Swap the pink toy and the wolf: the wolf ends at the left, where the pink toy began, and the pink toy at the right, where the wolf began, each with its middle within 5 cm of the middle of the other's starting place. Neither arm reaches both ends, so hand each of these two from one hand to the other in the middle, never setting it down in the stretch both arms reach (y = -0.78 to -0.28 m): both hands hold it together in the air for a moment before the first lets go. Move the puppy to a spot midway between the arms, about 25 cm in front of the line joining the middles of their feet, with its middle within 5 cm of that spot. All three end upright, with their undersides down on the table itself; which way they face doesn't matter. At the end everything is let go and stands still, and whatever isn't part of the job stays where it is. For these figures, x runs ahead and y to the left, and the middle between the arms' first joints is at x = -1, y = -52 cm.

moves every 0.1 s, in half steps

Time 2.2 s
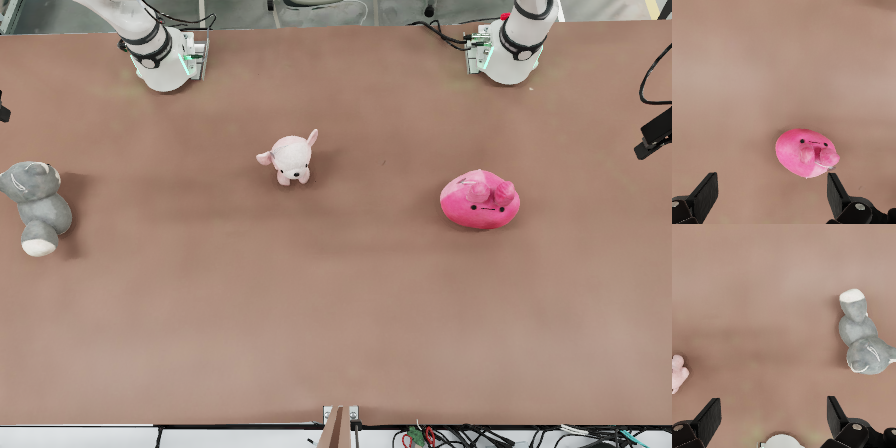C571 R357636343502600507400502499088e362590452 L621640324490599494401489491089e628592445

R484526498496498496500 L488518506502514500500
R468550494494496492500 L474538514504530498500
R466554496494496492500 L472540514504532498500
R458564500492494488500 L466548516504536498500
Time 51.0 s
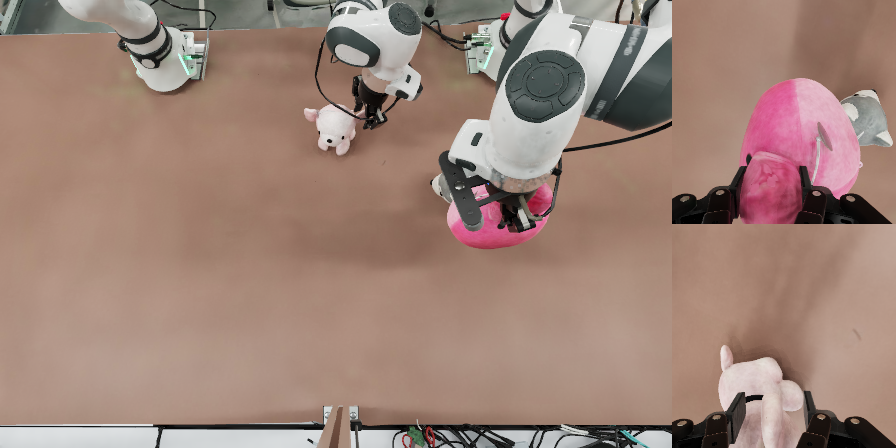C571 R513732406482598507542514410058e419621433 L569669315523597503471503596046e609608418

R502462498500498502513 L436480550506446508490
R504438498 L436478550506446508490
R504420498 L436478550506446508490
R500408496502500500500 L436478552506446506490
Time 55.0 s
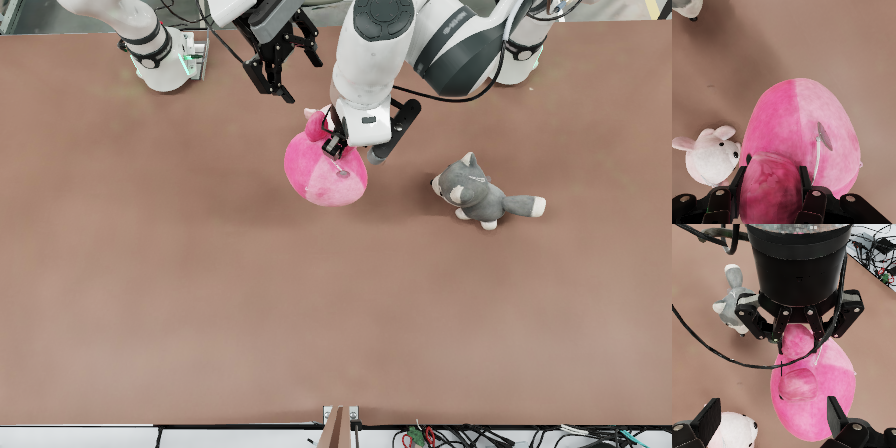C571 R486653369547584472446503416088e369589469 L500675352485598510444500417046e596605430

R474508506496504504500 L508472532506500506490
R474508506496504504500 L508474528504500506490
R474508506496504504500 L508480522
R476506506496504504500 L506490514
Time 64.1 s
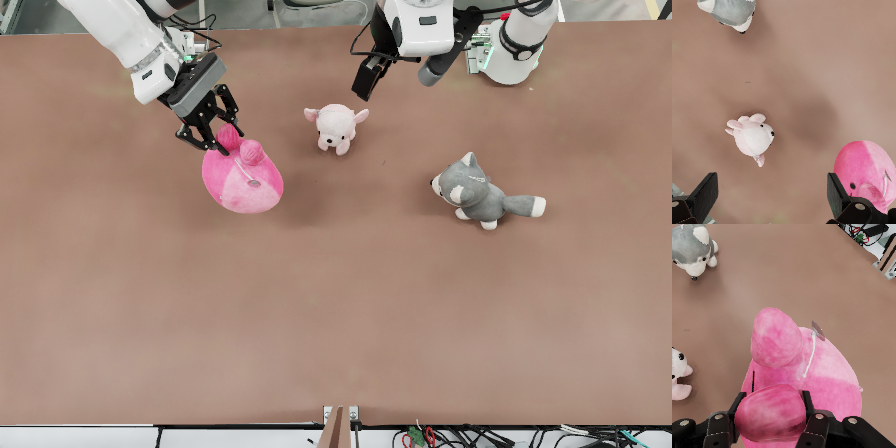C571 R442683358545584471449497414050e361589474 L515642363484598511445500417089e606596441

R406504528502490496490 L508506506
R408504526502490494490 L506502504
R408504524502490494490 L504498500
R408504524500492494490
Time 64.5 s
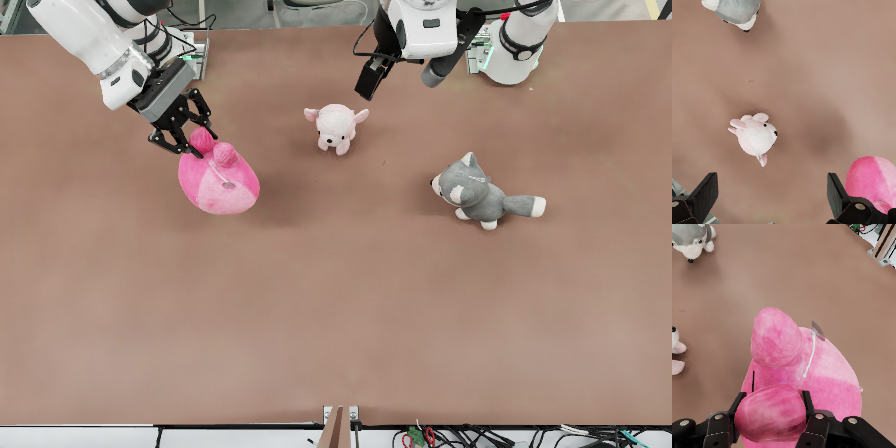C571 R428686358545585472452498413050e356589477 L516643364484598512445501416089e607596442

R406504522500492494490
R408504522500492494490
R408504522500490494490 L496502498
R408504522500490494490 L496502498
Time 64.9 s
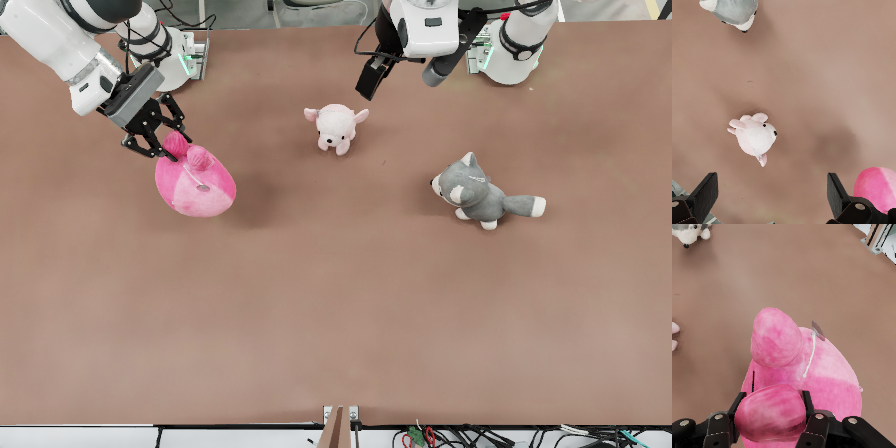C571 R413688358546585473453498412050e352590481 L516642364483598512444500417089e607595442

R408504520500490494490
R408506520500492496490
R408506520500492496490
R408508520500490498490
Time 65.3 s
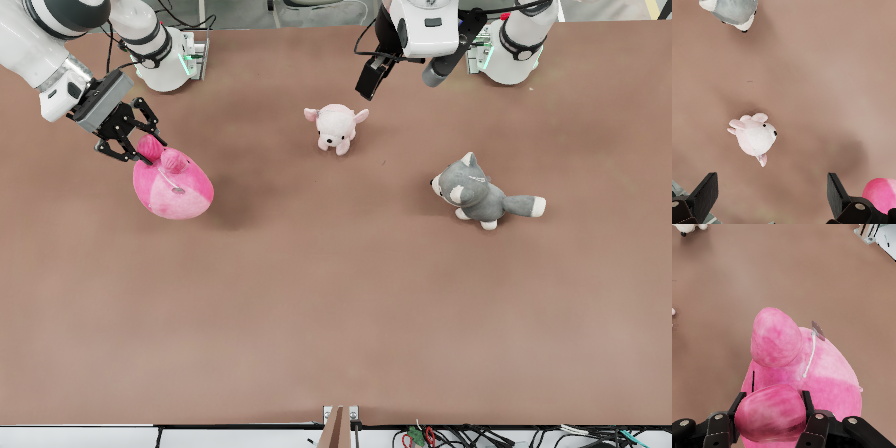C571 R399691357547584474454498411050e350591482 L516642364483598512444500417089e607595442

R408508520500490498490
R408508520500490498490
R410508520500490496490
R410506518500490496490
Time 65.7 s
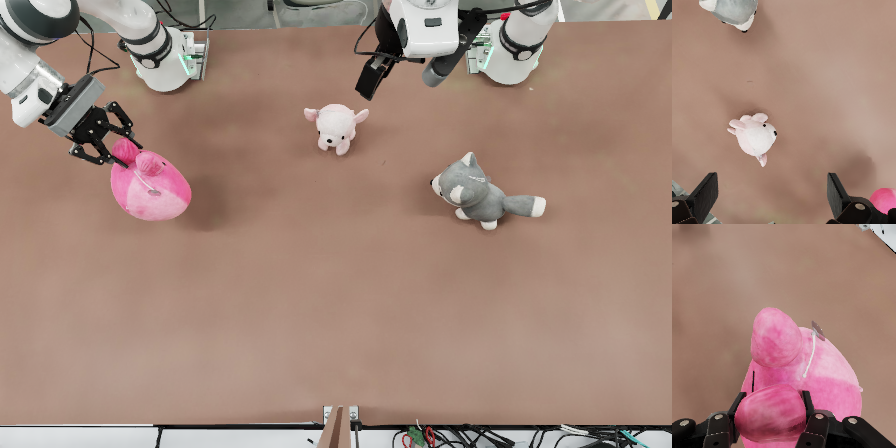C571 R384694358548584475456499410050e348591483 L516642364483598512444500417089e607595442

R410506516500490496490
R410504512500490498490
R410504508500488498490
R410506504500488498490
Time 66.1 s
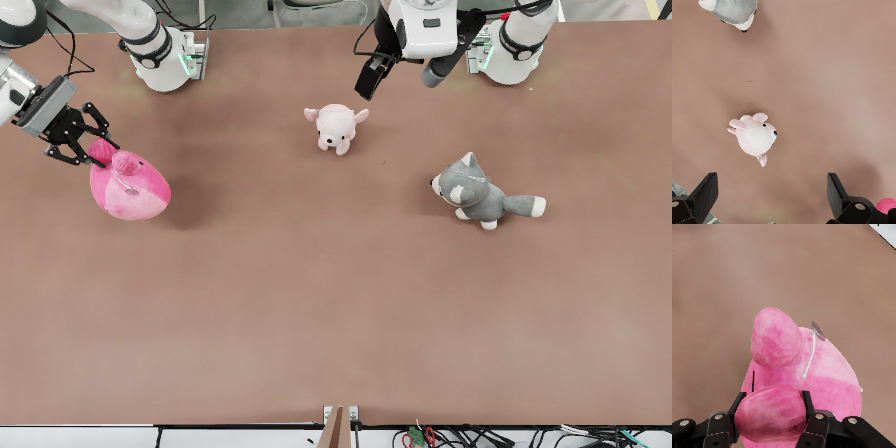C571 R372695359549584475457498410050e347592484 L516643364483598512444500417089e607596442

R408512502502490500490
R404518500504490500490
R402522498504490502490
R402522496504490502490
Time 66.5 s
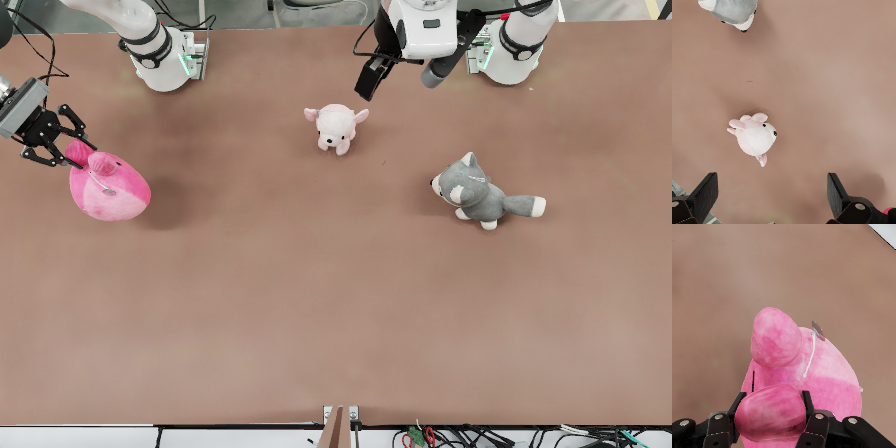C571 R356697359550583476459498409050e345592481 L516643364483598512444500417089e607596442

R400522496504490502490
R400522498504488502490
R400522498504488502490
R400522498506490502490
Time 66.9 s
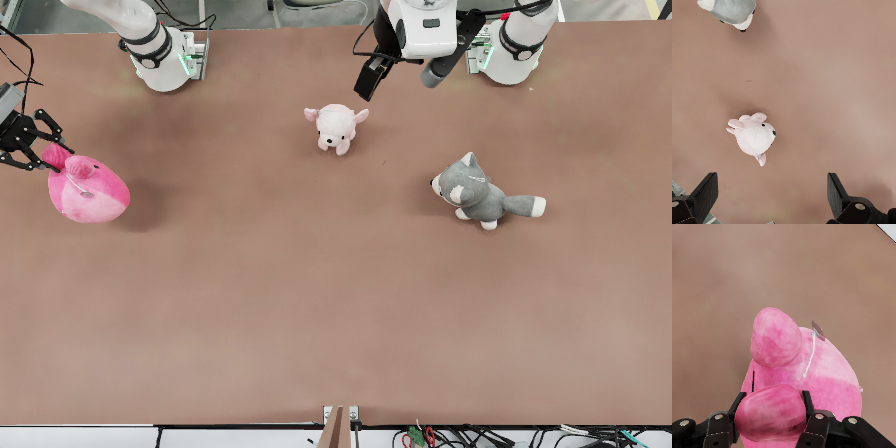C571 R341700359550583477461498408050e346591475 L515642364483598512444500417089e607596442

R402522496506490500490
R406520494504490500490
R406520490502490498490
R408520488502492498490
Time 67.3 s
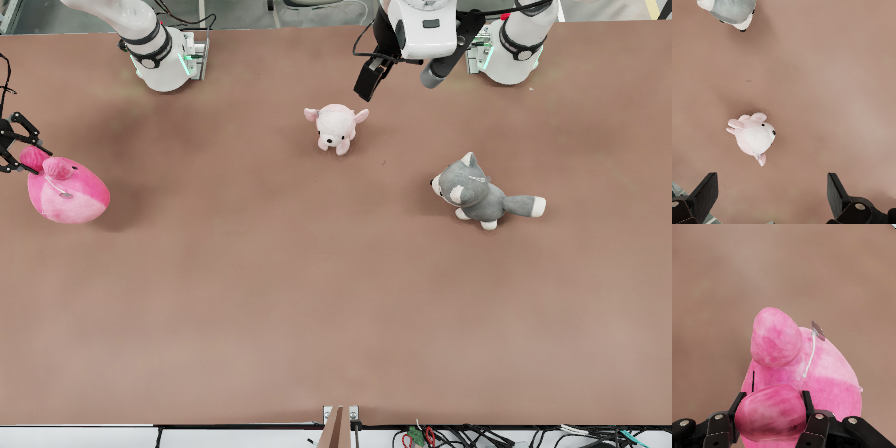C571 R326703360550584479464498407050e347590465 L515643364483598512444500417089e607596442

R408520486502492500490
R406524486504492500490
R406526486504490500490
R404528486504490500490
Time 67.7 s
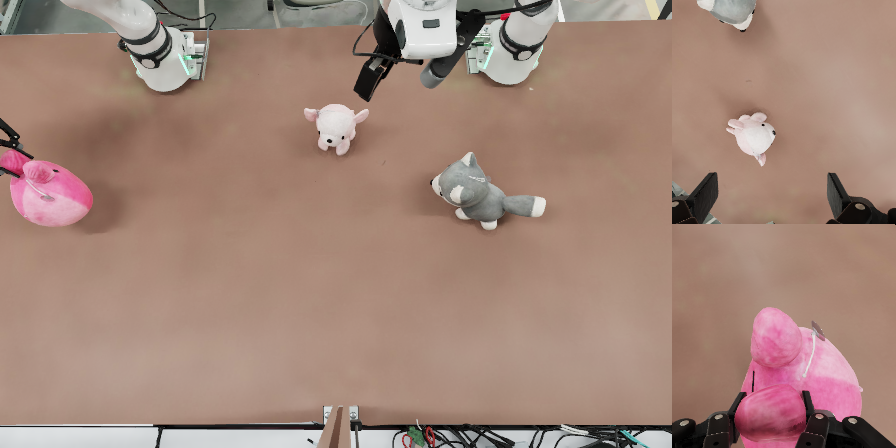C571 R313706359551583480465498406050e350591450 L515643364483598512444500417089e607596442

R404540488504492502490
R408552488504492502490
R418554490502492500490
R446560490502492500490
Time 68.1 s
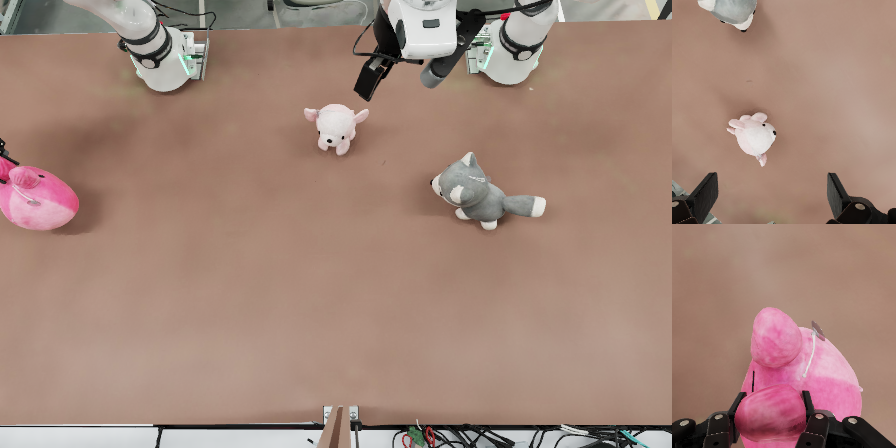C571 R300714359551584481467499406050e351597433 L515643364483598512444500417089e607596442

R470560488502494498490
R490550488
R502538488
R502522488
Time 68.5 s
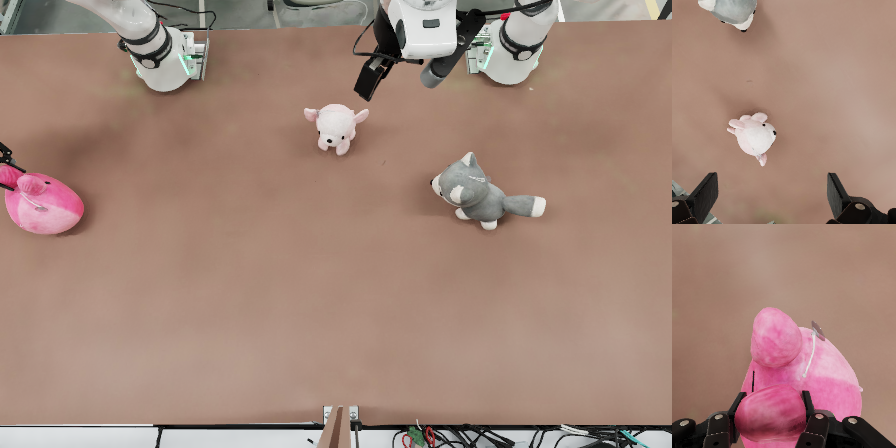C571 R298723359551585484468501405050e351602424 L515643364483598512444500417089e607596442

R500512488496496498490
R498506488
R500508490
R500508490
